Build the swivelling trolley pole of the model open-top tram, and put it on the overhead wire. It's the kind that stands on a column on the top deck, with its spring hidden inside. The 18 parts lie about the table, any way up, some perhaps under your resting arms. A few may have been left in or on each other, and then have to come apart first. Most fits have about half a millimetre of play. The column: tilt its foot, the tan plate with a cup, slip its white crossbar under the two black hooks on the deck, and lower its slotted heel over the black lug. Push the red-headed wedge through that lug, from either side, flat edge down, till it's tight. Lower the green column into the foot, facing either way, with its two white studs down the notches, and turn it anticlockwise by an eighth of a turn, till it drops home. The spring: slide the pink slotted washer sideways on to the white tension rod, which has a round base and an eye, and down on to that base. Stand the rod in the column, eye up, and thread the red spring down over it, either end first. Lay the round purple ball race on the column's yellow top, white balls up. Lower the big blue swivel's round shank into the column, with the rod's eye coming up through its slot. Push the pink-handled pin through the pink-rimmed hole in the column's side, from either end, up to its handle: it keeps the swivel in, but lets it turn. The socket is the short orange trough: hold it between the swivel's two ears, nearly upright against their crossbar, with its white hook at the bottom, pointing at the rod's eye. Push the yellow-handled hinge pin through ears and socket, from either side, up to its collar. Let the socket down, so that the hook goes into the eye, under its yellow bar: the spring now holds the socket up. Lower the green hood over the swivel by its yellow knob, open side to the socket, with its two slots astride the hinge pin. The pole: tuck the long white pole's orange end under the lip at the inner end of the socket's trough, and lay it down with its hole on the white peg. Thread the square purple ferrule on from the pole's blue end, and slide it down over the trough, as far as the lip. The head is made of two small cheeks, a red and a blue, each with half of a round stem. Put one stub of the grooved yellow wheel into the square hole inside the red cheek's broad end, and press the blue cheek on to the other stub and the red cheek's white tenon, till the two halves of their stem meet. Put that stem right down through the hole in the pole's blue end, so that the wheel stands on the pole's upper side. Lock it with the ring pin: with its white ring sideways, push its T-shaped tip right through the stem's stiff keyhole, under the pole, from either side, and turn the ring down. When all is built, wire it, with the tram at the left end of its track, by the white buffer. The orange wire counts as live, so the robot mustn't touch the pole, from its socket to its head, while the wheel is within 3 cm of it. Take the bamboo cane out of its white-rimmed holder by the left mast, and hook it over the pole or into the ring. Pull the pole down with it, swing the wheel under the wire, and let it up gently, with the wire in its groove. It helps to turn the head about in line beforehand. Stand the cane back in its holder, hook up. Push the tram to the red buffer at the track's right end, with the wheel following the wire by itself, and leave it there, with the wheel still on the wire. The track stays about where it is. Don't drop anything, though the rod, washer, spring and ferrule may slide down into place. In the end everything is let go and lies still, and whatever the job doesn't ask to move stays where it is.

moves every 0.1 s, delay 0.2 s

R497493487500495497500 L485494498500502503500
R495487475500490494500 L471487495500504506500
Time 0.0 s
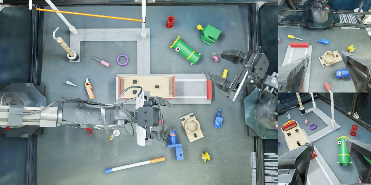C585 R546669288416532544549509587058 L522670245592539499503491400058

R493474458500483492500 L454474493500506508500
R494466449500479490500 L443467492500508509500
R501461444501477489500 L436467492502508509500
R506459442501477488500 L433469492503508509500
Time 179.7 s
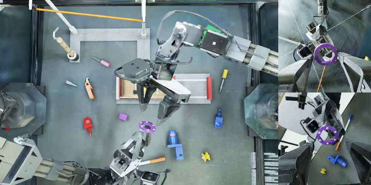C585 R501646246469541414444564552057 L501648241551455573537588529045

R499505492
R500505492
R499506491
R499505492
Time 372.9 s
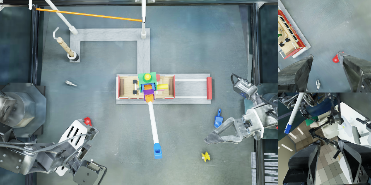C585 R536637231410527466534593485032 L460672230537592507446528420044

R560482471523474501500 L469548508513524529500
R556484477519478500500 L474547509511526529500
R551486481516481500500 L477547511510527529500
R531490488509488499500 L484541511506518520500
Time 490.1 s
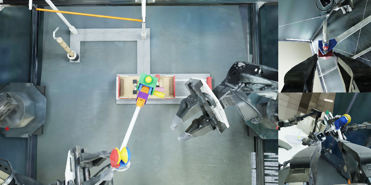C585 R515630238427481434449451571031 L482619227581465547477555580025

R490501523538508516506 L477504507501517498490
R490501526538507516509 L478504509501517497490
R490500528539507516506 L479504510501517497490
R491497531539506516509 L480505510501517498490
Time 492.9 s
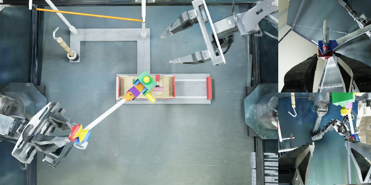C585 R510632287412539474527496404057 L461621239591458495530557577025

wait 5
L500500500500500500514
L500500500499500500505
hold
hold
L500500503
L500500503
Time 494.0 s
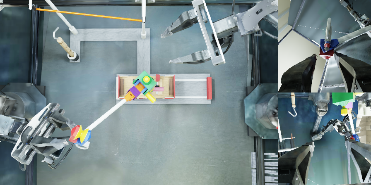C585 R510632287412539474527497404057 L461621239591458494531557576030

hold
L500501501501499500514
L501501500501499500514
L500500501500499500509
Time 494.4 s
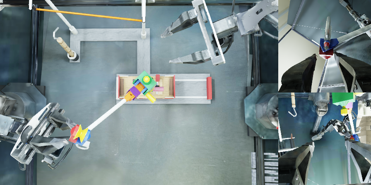C585 R510632287412539474527497404057 L461621239591458495531557576033

hold
hold
hold
hold
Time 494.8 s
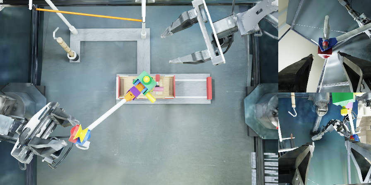C585 R510632287412539474527497404057 L461621240591458496530557576044

L493503499
L486506501
L482509501
L481510501
L478511503501499500500
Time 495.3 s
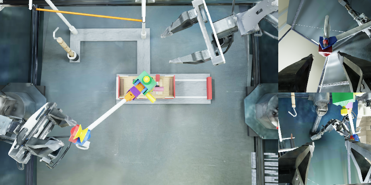C585 R510632287412539474527497404057 L458622239591458496530557576044

L475513504
L482522525503488505500
L490530545504477510500
L499537558503469517500
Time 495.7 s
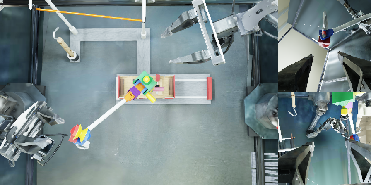C585 R510632287412539474527497404057 L450625241591458498528556578044

L503540561502467522500
L503542557501469526500
L502541554500470528500
L497539551497471529500
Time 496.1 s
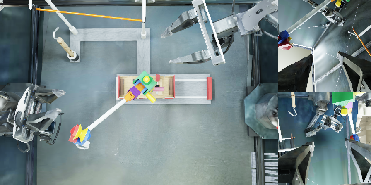C585 R510632287412539474527497404057 L449636258593473525493553584044

L493538548494472530500
L488539542492473530500
L485538539490473530500
L481538534488474530500
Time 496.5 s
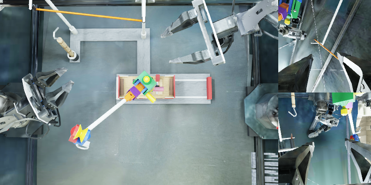C585 R510632287412539474527497404057 L447652278579511560441540570044

L477537531486474529500
L475537526483476528500
L475536523481476527500
L479534520477477525500
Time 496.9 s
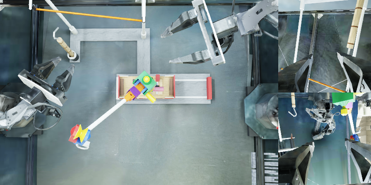C585 R510632287412539474527497404057 L439666289546545576412519543044

L482534519475478523500
L491529518483485513500
L499524517492493504500
L504514509
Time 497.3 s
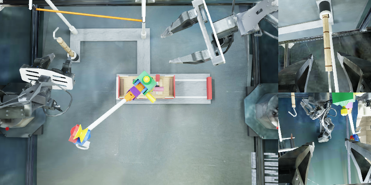C585 R510632287412539474527497404057 L431679296507573568401495515044

L503506505
L500501503
L499501502
L499501502
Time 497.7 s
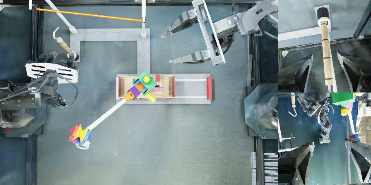C585 R510632287412539474527497404057 L432683299503576565401494512044

L499500502
hold
hold
hold
hold
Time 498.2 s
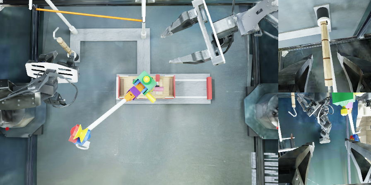C585 R510632287412539474527497404057 L431683299503576565401494512044

L500503504
L500506508499501500500
L500508511
L500509511498501500500
L500507507
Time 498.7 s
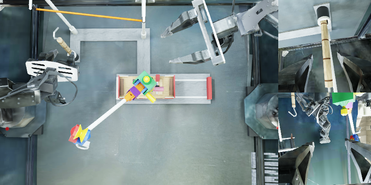C585 R510632287412539474527497404057 L432684301504576564401495513044

L500506506
L500507504
L500506504
L500506504
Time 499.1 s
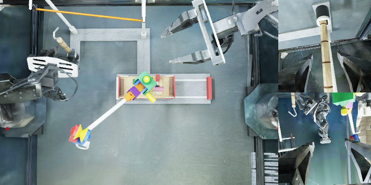C585 R510632287412539474527497404057 L431686304505577563401495514044

L501507505
L501507505
L500505503
L500502501
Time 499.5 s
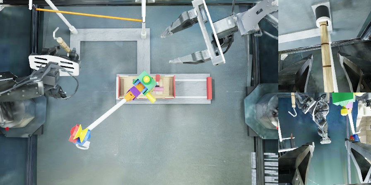C585 R510632287412539474527497404057 L432688305505577563401494515044

L500501500500499499477
L500501500500499499477
L500501499500499500486
hold
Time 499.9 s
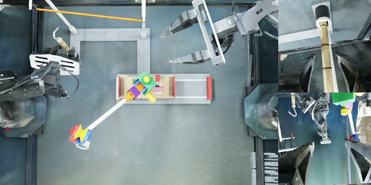C585 R510632287412539474527497404057 L432689306505577564401494515029

hold
hold
hold
L501500500500500499479
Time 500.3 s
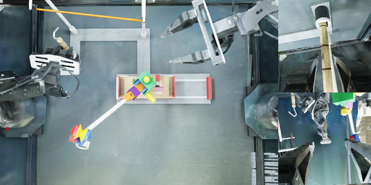C585 R510632287412539474527497404057 L431689306504577564401494514021

L502499500500500499479
L501500500500500500485
L501500500500500500485
L501500500500500500485
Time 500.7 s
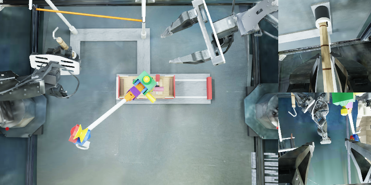C585 R510632287412539474527497404057 L431689306504577564401495513016

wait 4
L501493500
L500487500
L501478501
L501472502
L501470502
L500469502
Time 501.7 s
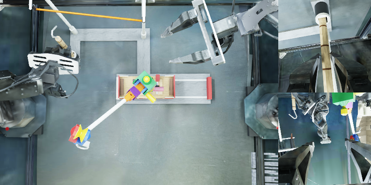C585 R510632287412539474527497404057 L432685306504577563401494513015

L503470500498492493490
L505471498496485487490
L514472492493477479490
L521474487490473474490
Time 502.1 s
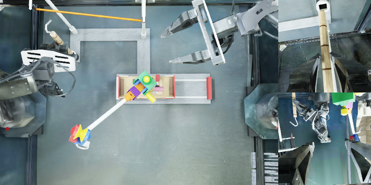C585 R510632287412539474527497404057 L432675306504578562400499508015

L533470478486474472490
L540467473483476472490
L541457469483484480490
L539449468483491488490
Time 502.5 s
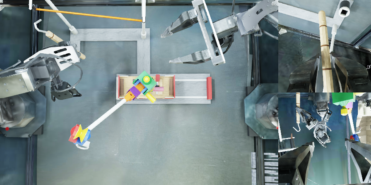C585 R510632287412539474527497404057 L440666300510584554407528475015

L536444471484496492490
L535442475484498492490
L536441473481497488490
L537442469478495485490
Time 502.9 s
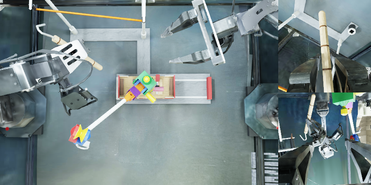C585 R510632287412539474527497404057 L454649290518591538416534457015

L540456460471491484490
L542469454465488485490
L541488446461490493490
L539500441459493500490
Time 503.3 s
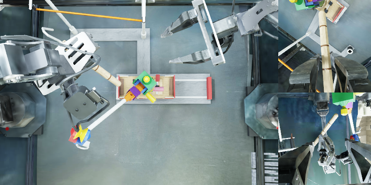C585 R510632287412539474527497404057 L468633277530594513426532441015

L540499439460494502490
L543492440461492502490
L543489440469494503490
L542493439476497505490
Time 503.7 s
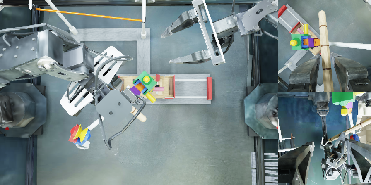C585 R510632287412539474527497404057 L483633257531591472434499425015

L527506448486504509490
L512518461493510512490
L501516479497508508490
L496509491499504502490
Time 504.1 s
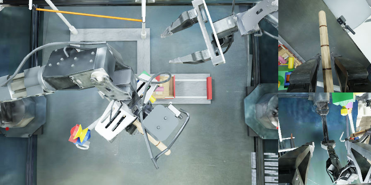C585 R510632287412539474527497404057 L496636239522584451439472426015

L496499497
L496494499
L496490499499501497490
L496487499499501496490
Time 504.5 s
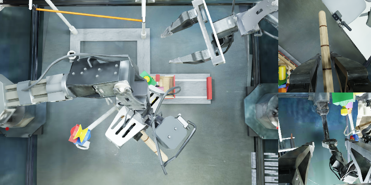C585 R510632287412539474527497404057 L496643236513585449438467429015

L497489499499501497490
L498493499
L499497500
L499498500
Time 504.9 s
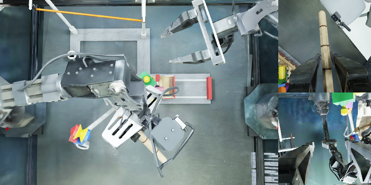C585 R510632287412539474527497404057 L495641235514585449436468430015

hold
hold
hold
hold
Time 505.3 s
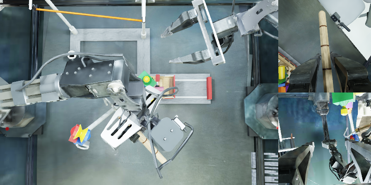C585 R510632287412539474527497404057 L495640235515584448436468430015

L500503500
L500507498500499500490
L500510496
L499512495499498499490
L499513494
L499514493
